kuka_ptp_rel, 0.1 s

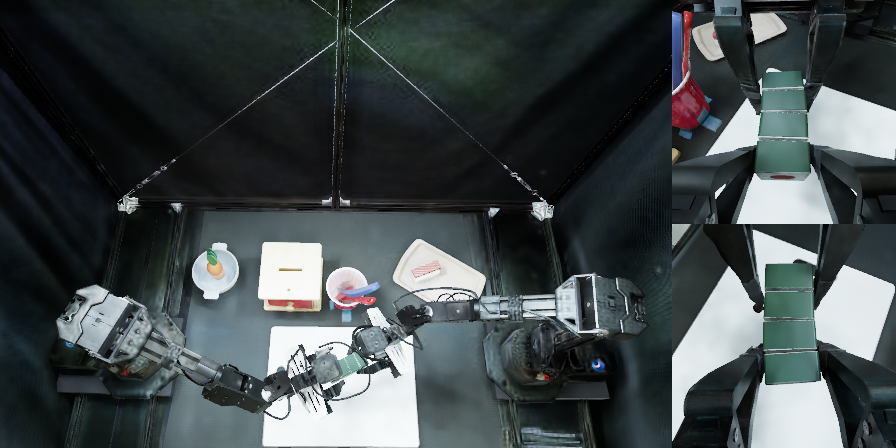R joints -9 -5 40 70 27 -91, -31 -47 143, -34 68 -65, 89 45 -1, 37. L joints -21 8 23 -120 -41 91, -54 -3 140, 33 -66 -68, -90 -44 -1, 40. Camera -218 20 1235, 43 -2 -90, 1 -100 2

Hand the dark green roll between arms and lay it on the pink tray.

R: PTP_REL {A1 0.05, A2 0.01, A3 0.10, A4 0.12, A5 -0.07, A6 -0.08}
R: GRIP(22.0)
L: PTP_REL {A1 0.07, A2 0.00, A3 0.08, A4 0.09, A5 0.09, A6 -0.06}
L: GRIP(51.9)
